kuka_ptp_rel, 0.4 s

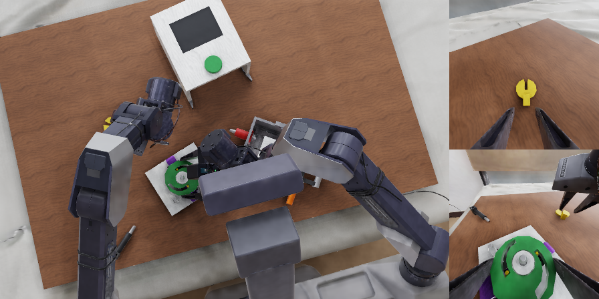R joints 50 131 -64 -31 6 -36, 285 88 68, 16 70 -70, 97 -22 1, 80. L joints -31 130 -105 39 42 -83, 431 183 79, 27 42 -87, 83 -55 0, 30. Camera 136 39 1342, 15 -4 -99, -28 -96 0

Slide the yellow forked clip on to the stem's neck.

R: GRIP(40.0)
L: PTP_REL {A1 1.81, A2 1.33, A3 1.34, A4 -4.15, A5 -0.79, A6 2.12}
L: GRIP(30.1)
